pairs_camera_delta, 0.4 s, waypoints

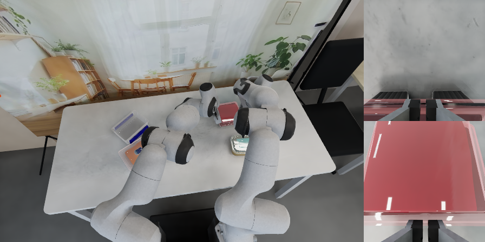R 381 -72 1389, -29 57 77, -17 -82 54, 5. L 216 -47 1378, 32 48 82, -17 -82 54, 6. Camera 1182, -2 -55 -83

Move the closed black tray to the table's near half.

R: position x=-11 y=+4 z=-2 rotation rx=-0.1 ry=+0.0 rz=+0.3 grip=+2 | L: position x=+12 y=-1 z=+1 rotation rx=-0.2 ry=+0.1 rz=+0.0 grip=+1
